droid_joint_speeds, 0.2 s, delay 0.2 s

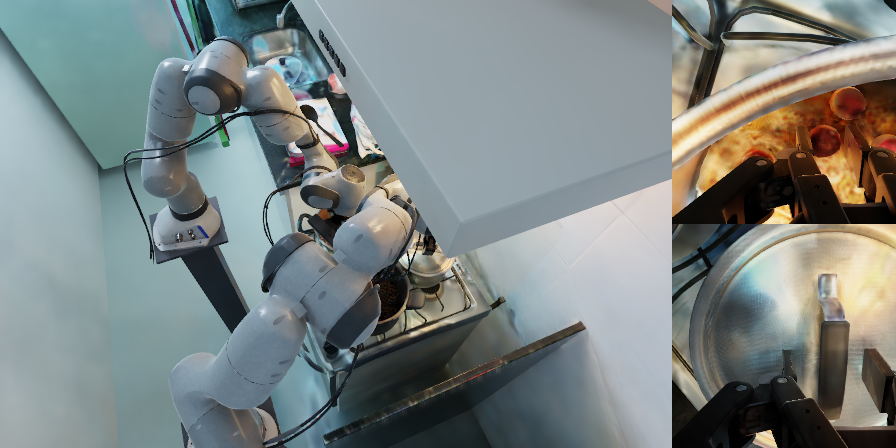R joints 15 38 12 -89 -9 126 63, 636 -52 158, 0 0 -100, 52 85 0, 45. L joints -11 25 -17 -135 -2 152 -45, 406 94 42, -17 -6 -98, -34 94 0, 25. Camera 172 -550 1223, 19 52 -83, 94 -35 -1

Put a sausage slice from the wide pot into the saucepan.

[0.00, 0.00, 0.00, 0.00, 0.00, 0.00, 0.00, 0.99, 0.00, -0.02, 0.01, 0.00, 0.00, -0.01, 0.00, 0.80]
